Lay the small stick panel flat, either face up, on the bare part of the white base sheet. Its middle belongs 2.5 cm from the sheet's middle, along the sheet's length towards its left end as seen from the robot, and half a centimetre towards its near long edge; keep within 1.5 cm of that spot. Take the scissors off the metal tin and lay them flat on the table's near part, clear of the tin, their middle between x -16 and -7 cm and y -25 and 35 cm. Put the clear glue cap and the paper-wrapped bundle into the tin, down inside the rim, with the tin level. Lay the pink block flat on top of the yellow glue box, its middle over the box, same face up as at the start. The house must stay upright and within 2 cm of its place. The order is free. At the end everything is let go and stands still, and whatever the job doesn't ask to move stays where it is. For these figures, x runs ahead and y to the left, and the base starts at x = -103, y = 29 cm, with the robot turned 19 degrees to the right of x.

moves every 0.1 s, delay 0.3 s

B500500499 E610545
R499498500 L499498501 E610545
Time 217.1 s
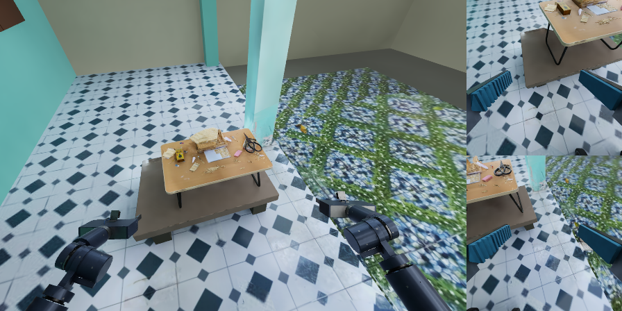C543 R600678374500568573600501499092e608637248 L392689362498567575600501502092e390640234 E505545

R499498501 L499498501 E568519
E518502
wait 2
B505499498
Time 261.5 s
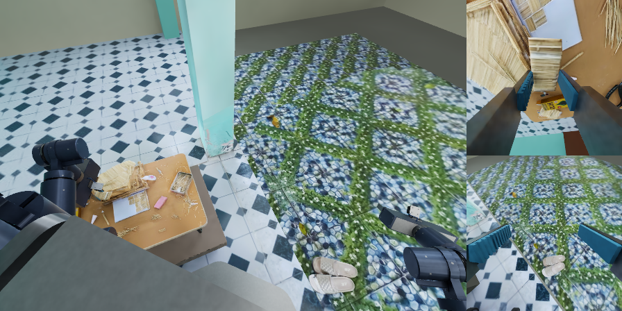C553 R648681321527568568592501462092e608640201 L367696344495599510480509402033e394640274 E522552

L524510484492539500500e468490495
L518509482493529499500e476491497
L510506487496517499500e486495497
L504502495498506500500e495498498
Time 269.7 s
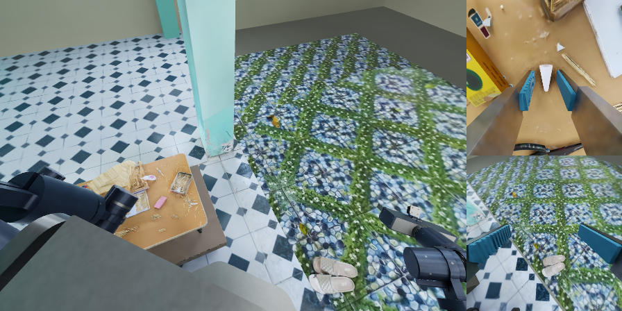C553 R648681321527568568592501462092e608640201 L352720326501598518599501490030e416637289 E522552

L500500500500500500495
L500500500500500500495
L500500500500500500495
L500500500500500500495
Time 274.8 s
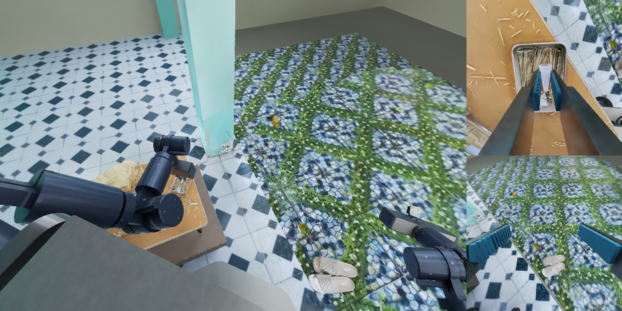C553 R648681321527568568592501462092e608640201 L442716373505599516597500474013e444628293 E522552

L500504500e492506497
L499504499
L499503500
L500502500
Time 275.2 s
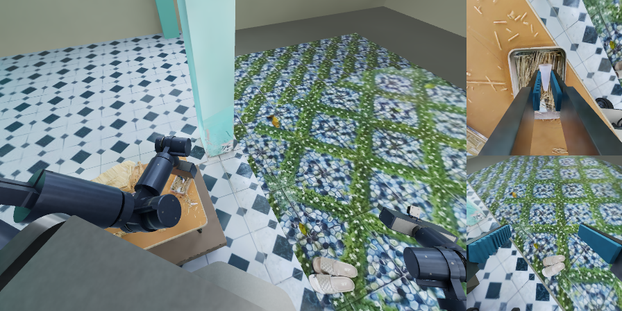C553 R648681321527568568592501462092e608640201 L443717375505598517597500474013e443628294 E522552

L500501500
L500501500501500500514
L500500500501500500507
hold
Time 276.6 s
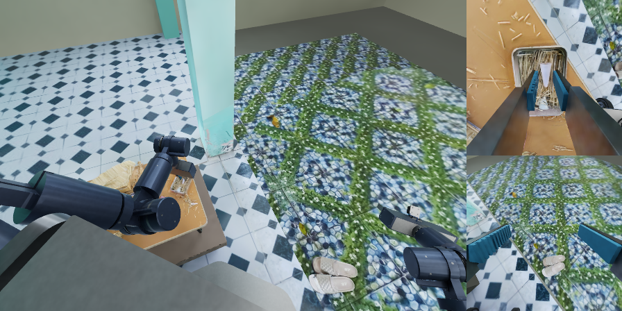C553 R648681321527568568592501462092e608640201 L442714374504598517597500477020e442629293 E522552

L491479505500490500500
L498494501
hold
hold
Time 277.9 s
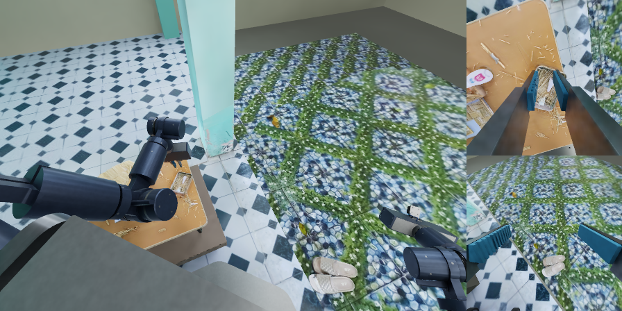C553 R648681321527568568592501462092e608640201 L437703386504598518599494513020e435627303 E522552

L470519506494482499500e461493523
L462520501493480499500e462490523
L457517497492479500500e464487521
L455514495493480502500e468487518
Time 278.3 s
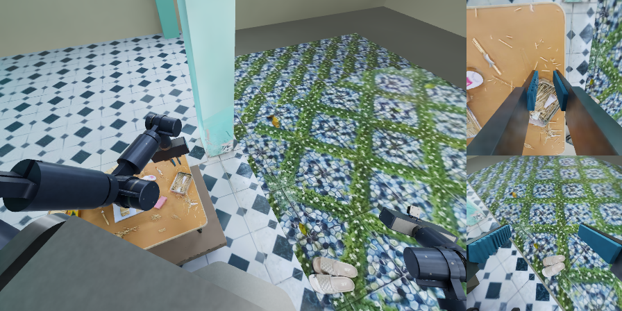C553 R648681321527568568592501462092e608640201 L430711391505599512593491537020e420625313 E522552

L458510495494482503500e474488514
L466507494496485502500e481490510
L480503497498491501500e488495504
L492501499e496497503
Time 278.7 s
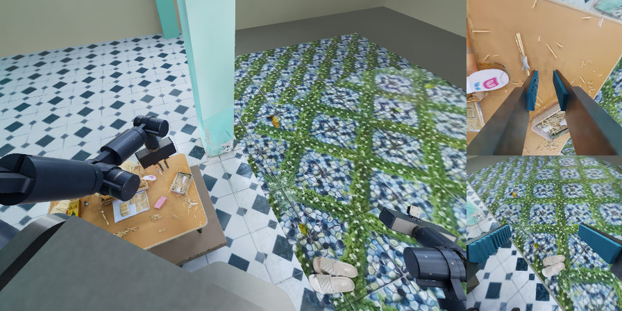C553 R648681321527568568592501462092e608640201 L415717389501600503579497561020e408621320 E522552

hold
hold
hold
hold
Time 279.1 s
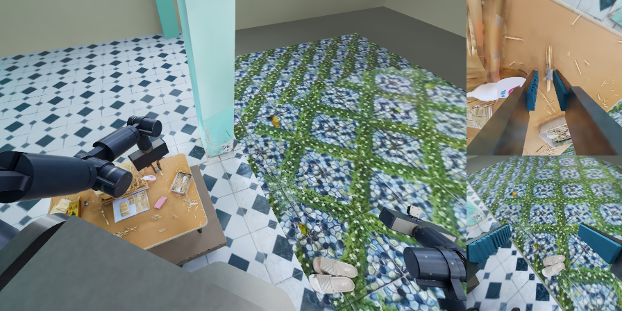C553 R648681321527568568592501462092e608640201 L407718387500600500572500570020e404619322 E522552

L500500501
L500501501500501500500
L500502502
L500502502500501500500
hold
L500501501500502500500
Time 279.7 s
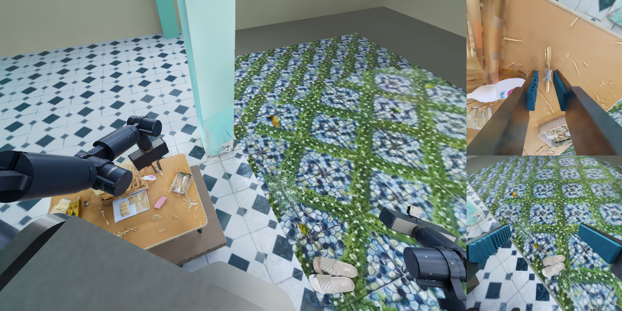C553 R648681321527568568592501462092e608640201 L407718388500600500572500569020e404618322 E522552

L500502502
L500502502
L500502502500501500500
hold
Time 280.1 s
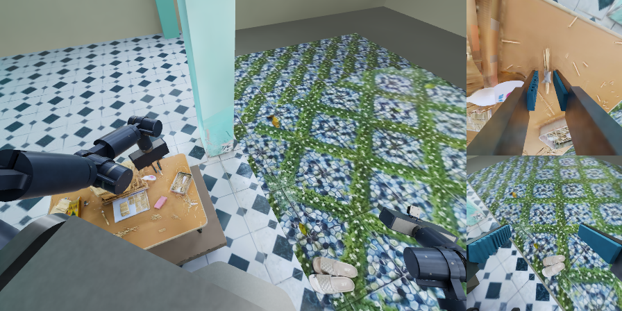C553 R648681321527568568592501462092e608640201 L407719388500600500573500568020e404617324 E522552

L501501501
L500502500
L500502500
L500502500
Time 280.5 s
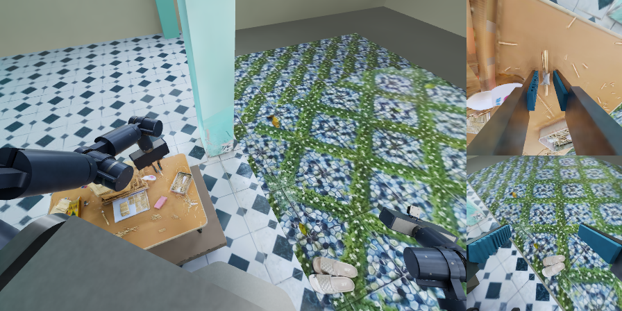C553 R648681321527568568592501462092e608640201 L407720389500600500574500567020e405615325 E522552

L500502501
L500502501
L500502500
hold
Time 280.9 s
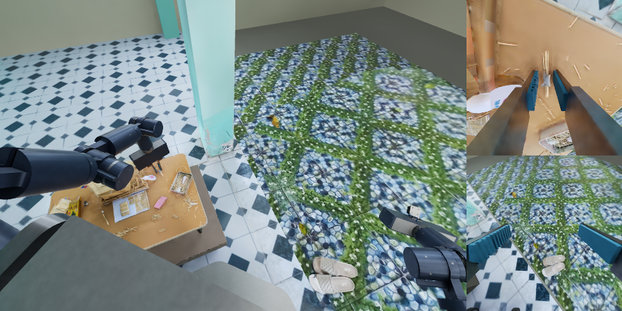C553 R648681321527568568592501462092e608640201 L407721389500600500574500567020e405615326 E522552

L500502500
hold
L500501500
L500501500
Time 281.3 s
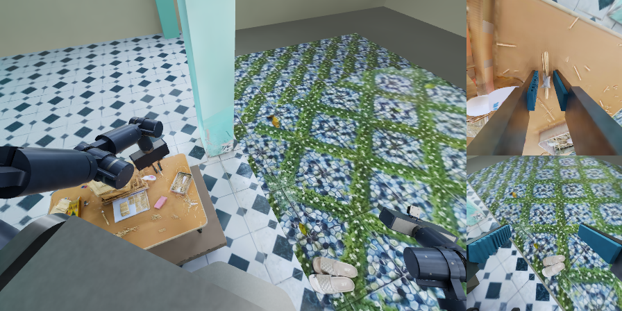C553 R648681321527568568592501462092e608640201 L407721389500600500574500567020e406614326 E522552

L500500500
L500500500
hold
hold
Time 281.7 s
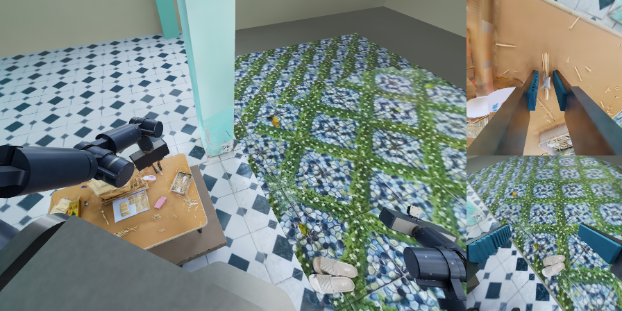C553 R648681321527568568592501462092e608640201 L407721389500600500574500567019e406613327 E522552

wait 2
L500499500
L500499500500500500495
L500500500500500500495
L500500500500500500494
L500500500500500500494
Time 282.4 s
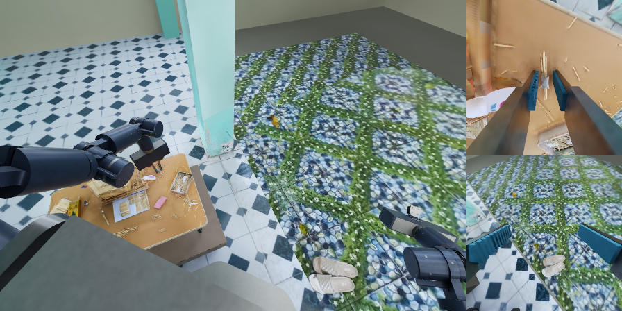C553 R648681321527568568592501462092e608640201 L407721390500600500574500567018e406614327 E522552

L500500500500500500495
hold
hold
hold
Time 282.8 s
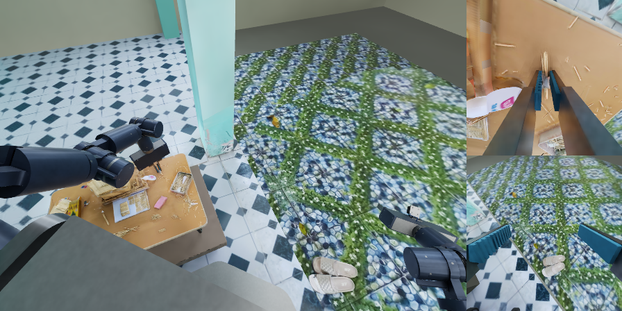C553 R648681321527568568592501462092e608640201 L407721389500600500574500567009e406614327 E522552

hold
hold
L500500500500500500495
L500500500500500500495
hold
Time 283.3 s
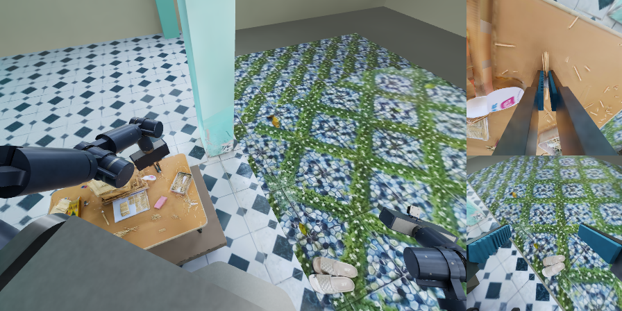C553 R648681321527568568592501462092e608640201 L407721389500600500574500567007e406614327 E522552

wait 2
L500493500500500500507
L500485500
L507473494500508500500
L515463489500516500500
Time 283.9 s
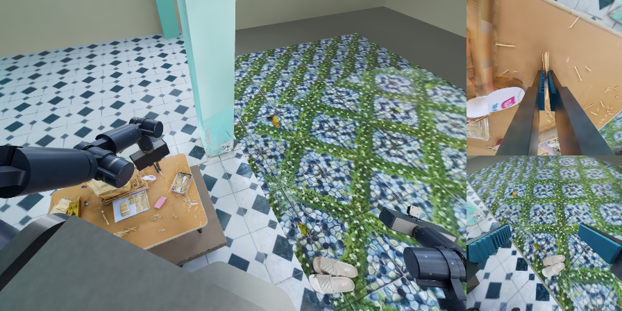C553 R648681321527568568592501462092e608640201 L408720390500600501574500567005e405615325 E522552

L508479490499510501500
L502496496
hold
hold
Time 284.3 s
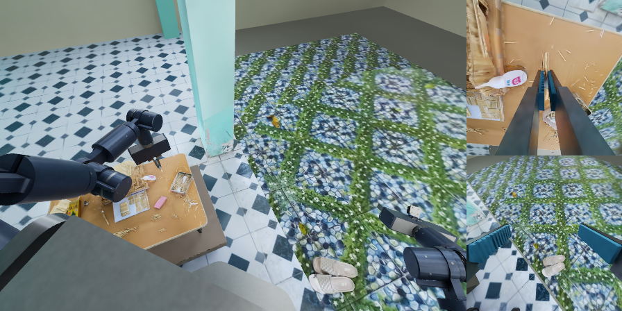C553 R648681321527568568592501462092e608640201 L411709388500600501582499557006e403621320 E522552

hold
L503499500501505500500e498501499
L513499500502520501500e494503497
L526502493502537502500e490505495
L539506481501548501500e488507493
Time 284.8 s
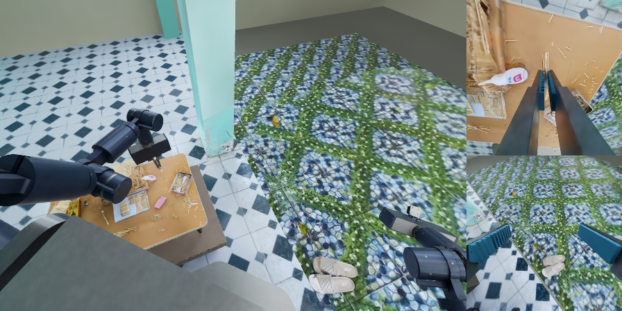C553 R648681321527568568592501462092e608640201 L412709387500600501584500554006e403622318 E522552

L545511467498550501500e489508491
L541513461497543500500e491506493
L527510470497528499500e493505494
L509505487499510500500e497502498
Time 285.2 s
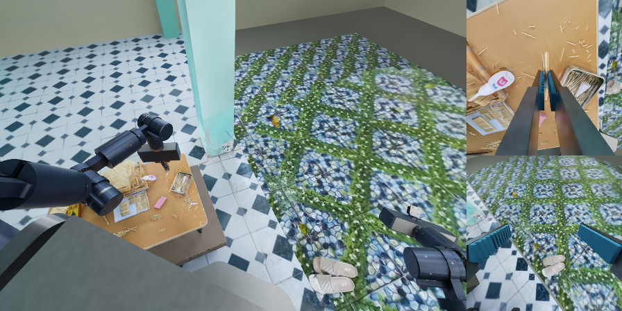C553 R648681321527568568592501462092e608640201 L425710382499600503600501500006e400624317 E522552

L501500498
hold
hold
hold
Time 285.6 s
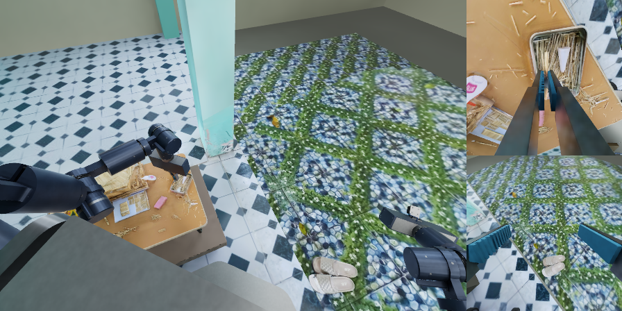C553 R648681321527568568592501462092e608640201 L434713372500600500594500467006e398626315 E522552

hold
L503505499500494500500
L507510499500488500500
L506508499499492500500
L503506500
L501506501
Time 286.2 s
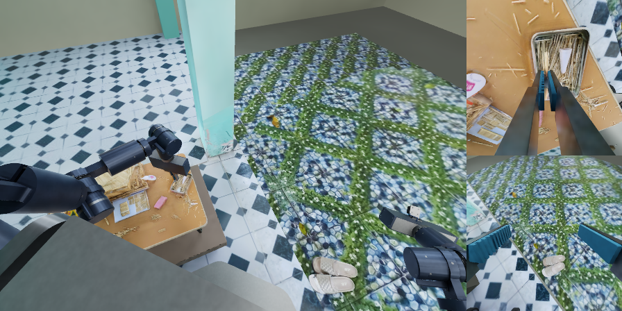C553 R648681321527568568592501462092e608640201 L435715372500600500596500473006e398626314 E522552

L500505500
L500504500
L500503501
L501503500
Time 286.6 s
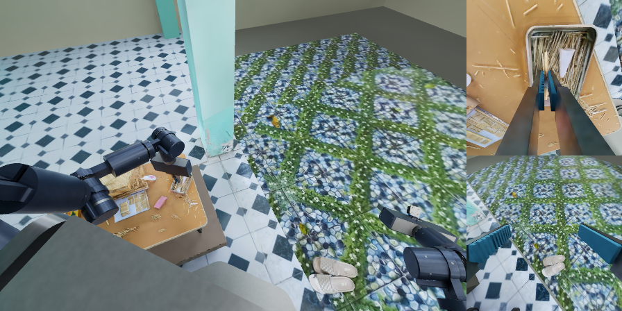C553 R648681321527568568592501462092e608640201 L435718372500600499598500478006e401626314 E522552

hold
L500501500
L500501501501500500514
L500500501501500500508
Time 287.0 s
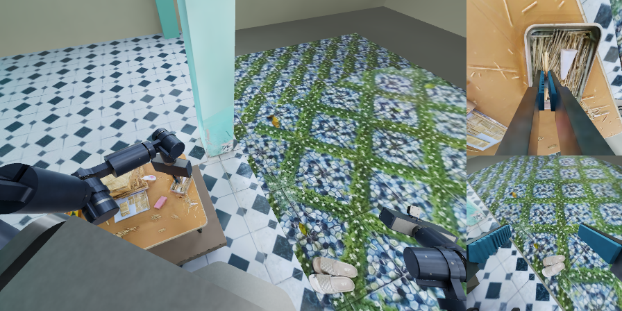C553 R648681321527568568592501462092e608640201 L436719372500600499598500478006e401626314 E522552

hold
hold
hold
hold
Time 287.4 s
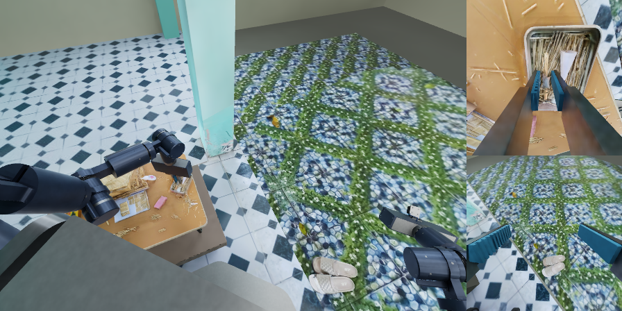C553 R648681321527568568592501462092e608640201 L436719372500600500597500478015e401627314 E522552

hold
L500493500
L500486500
L496475493
L492467486
L488466484499500500529
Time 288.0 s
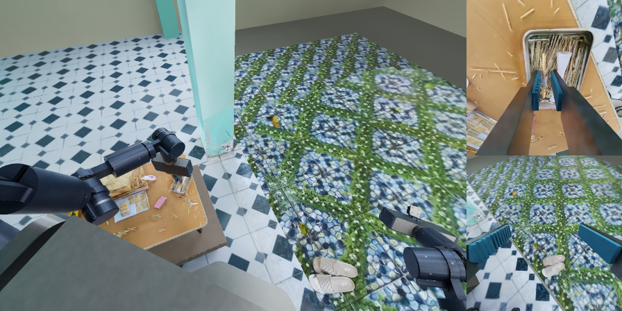C553 R648681321527568568592501462092e608640201 L436716372500600501597500477014e399627314 E522552

L488466484499500500529
L493480491500500500513
L498496497
hold
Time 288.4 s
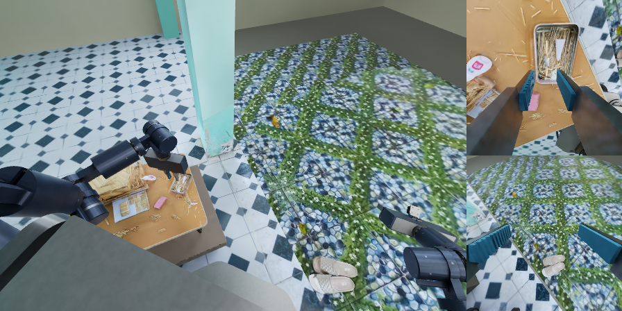C553 R648681321527568568592501462092e608640201 L433702366500600500597500477043e394628311 E522552

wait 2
L497505494500501500500e498504493
L491519479500506499500e494514475
L481533462500512499500e489522455
L472537451499513500500e486523444
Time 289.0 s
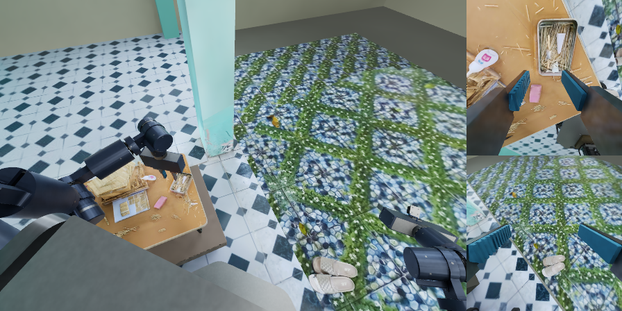C553 R648681321527568568592501462092e608640201 L432701365500600500597500477043e391629308 E522552

L470531453499511501500e486517446
L478519467500506501500e490509462
L490508486e495503483
L498502497
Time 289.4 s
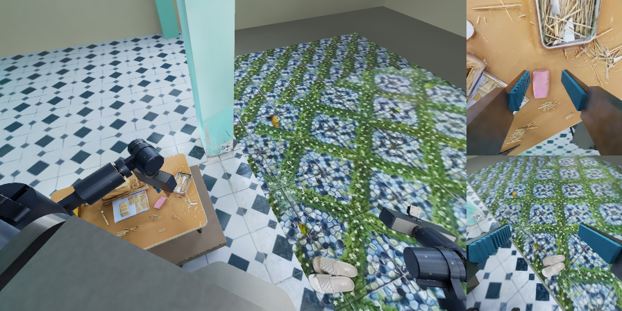C553 R648681321527568568592501462092e608640201 L421714347500600499591499459043e386636291 E522552

hold
hold
hold
L501504502
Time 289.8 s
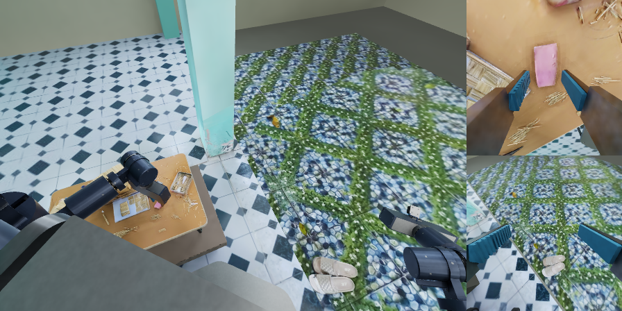C553 R648681321527568568592501462092e608640201 L419717344500600499591500458043e385638284 E522552

L502509504
L502508503
L501506501
L500504500
L500503500
L500503500
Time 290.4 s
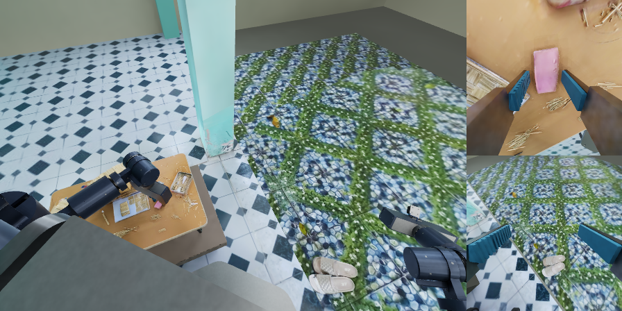C553 R648681321527568568592501462092e608640201 L419719345500600500591500458043e385638285 E522552

L500503500
L500501500500499500495
L500500500500499500495
L500500500500500500495
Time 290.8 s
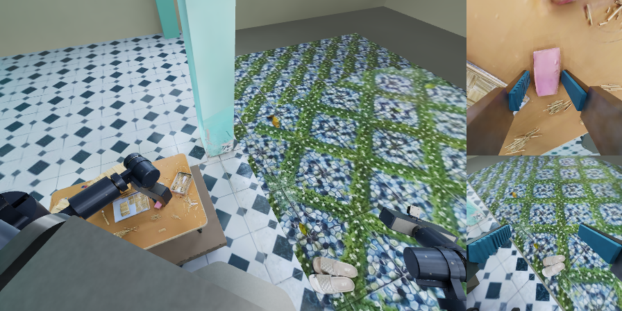C553 R648681321527568568592501462092e608640201 L419721345500600500591500458043e386638285 E522552

L500500500500500500495
L501500500500500500495
L500500500500500500495
L500500500500500500495
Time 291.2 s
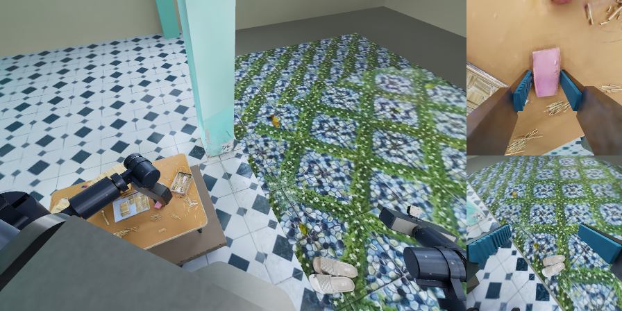C553 R648681321527568568592501462092e608640201 L419721345500600500591500458037e386638285 E522552

L500500500500500500495
L500500500500500500495
L500500500500500500495
L500500500500500500495
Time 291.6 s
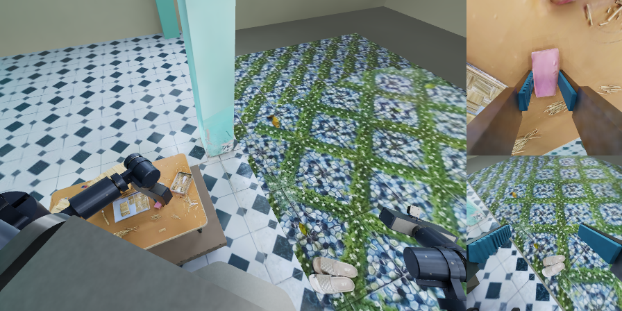C553 R648681321527568568592501462092e608640201 L419721345500600500591500458029e386638285 E522552

L500500500500500500495
L500492500500500500508
L500486500
L491472498
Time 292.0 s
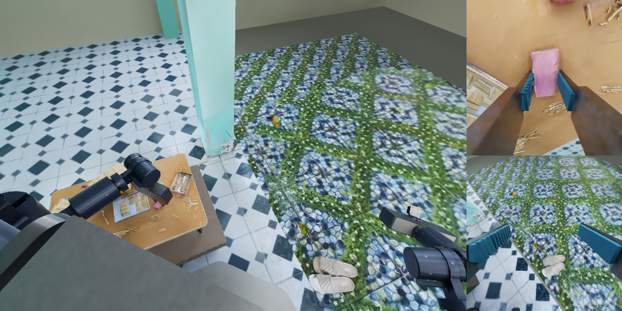C553 R648681321527568568592501462092e608640201 L419721345500600500591500459029e385638285 E522552

L482461497
L478458497
L478458496
L478458496
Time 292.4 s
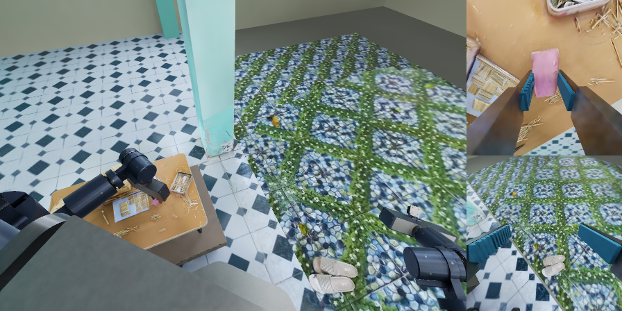C553 R648681321527568568592501462092e608640201 L416710345500600500591500459029e383637285 E522552

L478458496
L479457497
L479457497
L488475499
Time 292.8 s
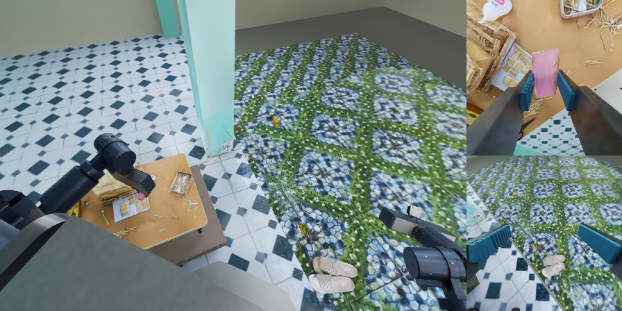C553 R648681321527568568592501462092e608640201 L408694343500600500591500459029e377634285 E522552

L496494500
hold
hold
L497500502500499500500e500500500
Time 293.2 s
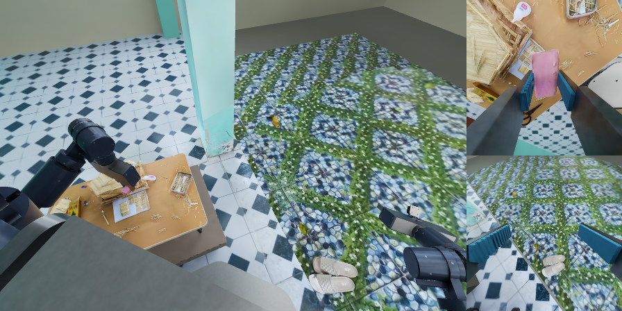C553 R648681321527568568592501462092e608640201 L401681342500600500591500459029e372631287 E522552

L486503507500495501500e499500499
L472507512501491502500e498499497
L458509515501487502500e498499494
L446511513501483502500e498499493
L436513509501481501500e498500491
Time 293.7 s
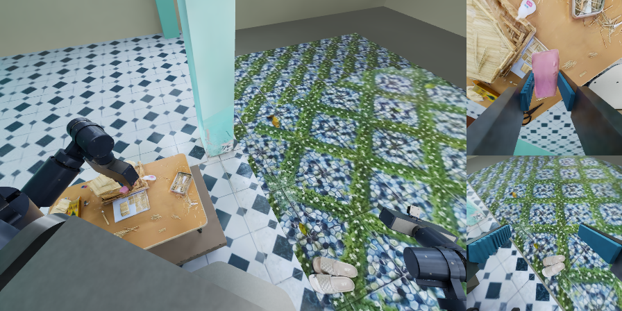C553 R648681321527568568592501462092e608640201 L396682345499600500594501465029e372631286 E522552

L430515503501479501500e498500491
L428516495500478501500e499500491
L429516485500478500500e499500492
L434517478500479499500e500501491
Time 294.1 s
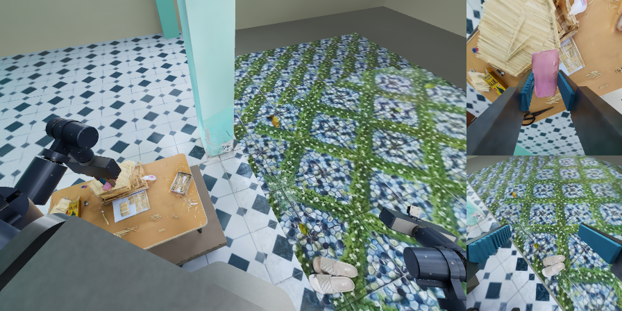C553 R648681321527568568592501462092e608640201 L369688349497600501600503492029e371631283 E522552

L442518473500480498500e501501492
L453517471501482498500e501501492
L464515473501486498500e501501493
L475512478500490498500e501501496
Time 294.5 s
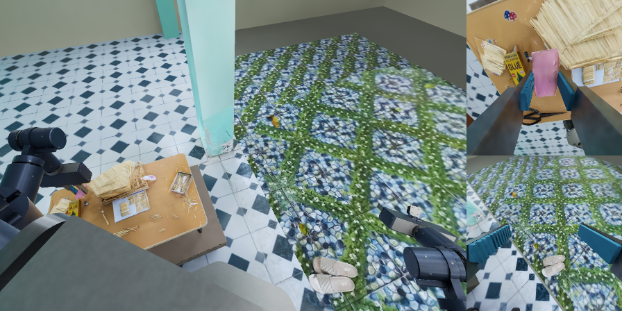C553 R648681321527568568592501462092e608640201 L341696340498600499597502523029e371631279 E522552

L487507486500494499500e501500498
L495502495e500500499
hold
hold
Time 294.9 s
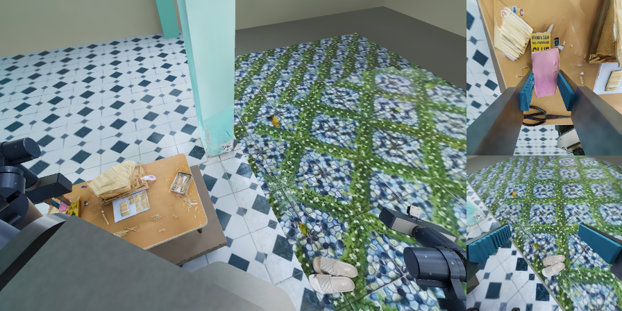C553 R648681321527568568592501462092e608640201 L331700332500600500593500537029e372632277 E522552

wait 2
L499506501
L499511502
L499512502
L499513502
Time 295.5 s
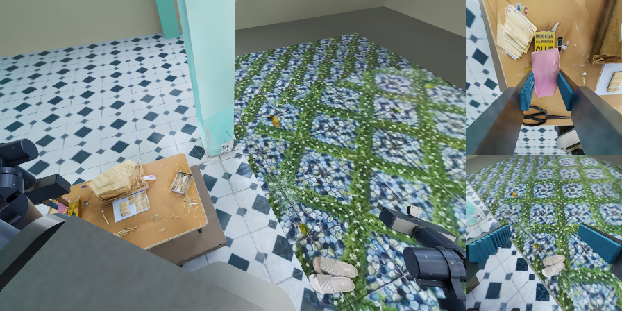C553 R648681321527568568592501462092e608640201 L330701331500600500592500539029e372632277 E522552

L499513502
L499513502
L499512503
L499512503
